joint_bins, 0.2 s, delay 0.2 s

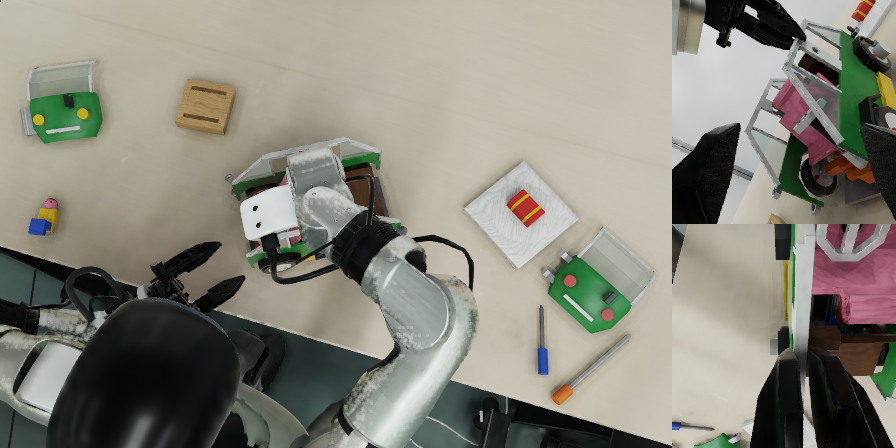R joints -124 -38 101 0 37 31 71, 278 -25 146, 2 -2 -100, 82 57 1, 7. L joints 3 80 -58 -45 27 9 48, 188 75 122, 79 -61 8, -24 -43 -87, 68. Camera 55 -128 928, 28 11 -95, 36 -93 0

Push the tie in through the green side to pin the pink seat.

129 128 128 128 127 127 126 68 128 128 128 128 128 128 128 212
